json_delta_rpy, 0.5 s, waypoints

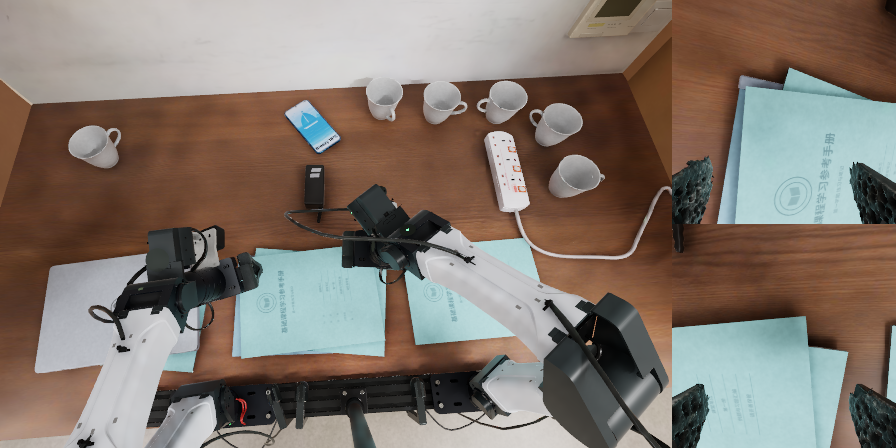R 269 -49 81, 21 18 -96, -5 -98 -20, 84. L 242 213 81, 35 -29 -89, 14 -92 36, 84. Camera 66 25 789, 36 -2 -93, -6 -100 -1

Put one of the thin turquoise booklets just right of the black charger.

{"right": {"position": {"x": 5.7, "y": 7.4, "z": 6.5}, "rotation": {"roll": 1.2, "pitch": -0.4, "yaw": 0.5}}, "left": {"position": {"x": 7.9, "y": 0.0, "z": 9.1}, "rotation": {"roll": -0.7, "pitch": -1.4, "yaw": -0.1}}}
